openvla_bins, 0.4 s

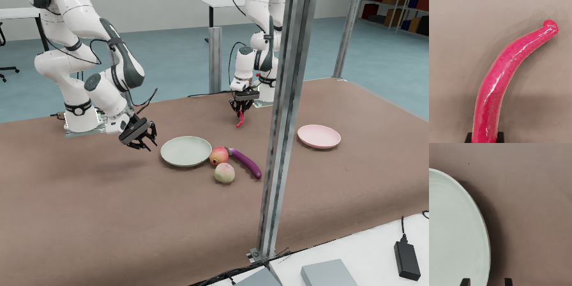R -257 12 1216, 42 61 67, -77 63 -9, 30. L 138 -153 1595, -2 82 57, -96 13 -23, 20. Camera 775, 0 -84 -55

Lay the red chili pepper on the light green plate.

128 128 128 128 128 128 86 93 121 74 128 127 128 1
